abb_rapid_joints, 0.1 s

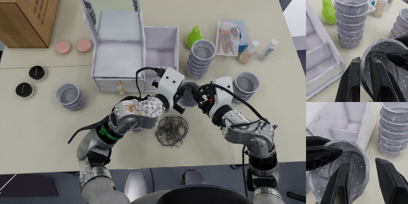R joints -31 -25 2 -31 79 68 -38, 333 -59 141, 79 44 -44, 40 -90 -17, 28. L joints -51 34 -26 -20 -84 59 38, 340 -10 140, 68 -56 -47, -59 -80 9, 11. Camera 70 62 694, 37 2 -93, 5 -100 0
T_ROB_R: MoveAbsJ [-31.1,-24.8,1.7,-31.1,78.7,67.6,-37.7], vmax, fine, tool0;
T_ROB_R: g_MoveTo 28.5;
T_ROB_L: MoveAbsJ [-50.6,34.3,-26.5,-19.6,-83.9,58.7,37.5], vmax, fine, tool0;
T_ROB_L: g_MoveTo 10.6;

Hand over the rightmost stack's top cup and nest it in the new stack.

T_ROB_R: MoveAbsJ [-32.4,-25.9,-1.7,-32.3,87.2,70.3,-43.7], vmax, fine, tool0;
T_ROB_R: g_MoveTo 29.6;
T_ROB_L: MoveAbsJ [-50.6,34.3,-26.5,-19.6,-83.9,58.6,37.4], vmax, fine, tool0;
T_ROB_L: g_MoveTo 0.0;
